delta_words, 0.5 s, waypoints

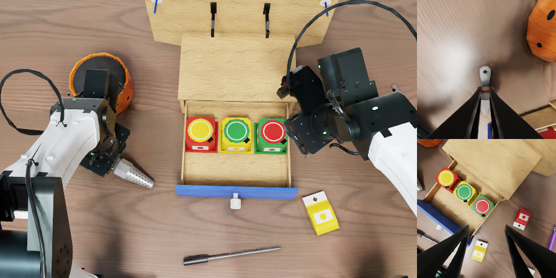R 157 748 309, -25 90 34, 81 0 59, 58. L -223 857 282, -13 99 6, 46 1 89, 14. Camera 915, -2 94 35, 100 2 0

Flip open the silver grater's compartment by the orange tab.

R right 1 tipaway 0 close 1 L left 7 down 9 away 7 tipnear 7 cw 2 tipright 16 close 14
